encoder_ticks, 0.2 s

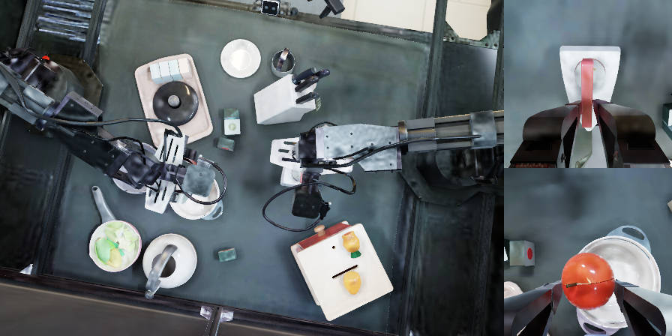R joints -27 -1 28 13 41 -28, 143 -92 105, 3 39 -92, 100 -10 -1, 49. L joints 12 3 21 -1 66 -82, 62 132 100, -1 1 -100, 5 -100 -1, 9. Camera 165 37 785, -9 -2 -100, -17 99 0
1746,2036,2363,2200,2517,1725,49,2187,2080,2292,2041,2797,1114,9

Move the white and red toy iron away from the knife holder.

1887,1967,2363,2129,2555,1879,35,2160,1925,2448,2042,2790,1097,0
